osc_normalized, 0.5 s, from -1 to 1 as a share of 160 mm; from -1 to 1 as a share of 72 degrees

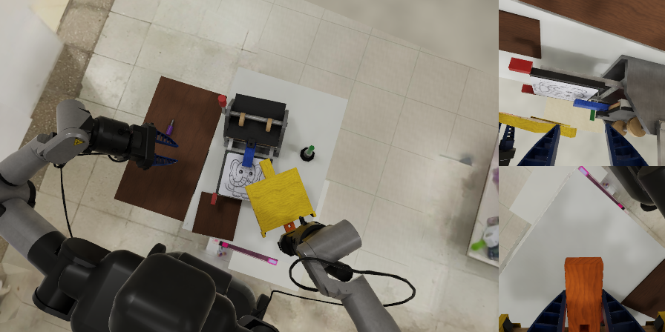R 284 -220 136, 1 15 -99, -72 69 9, 29. L 356 170 168, 23 -69 -69, 88 45 -15, 40. Camera 228 -119 1245, 16 8 -98, 41 -91 0

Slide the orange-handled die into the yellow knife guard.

[-0.107, -0.051, 0.012, -0.049, -0.020, -0.265, 1.00, 0.011, 0.063, 0.002, -0.047, 0.202, 0.243, 0.23]
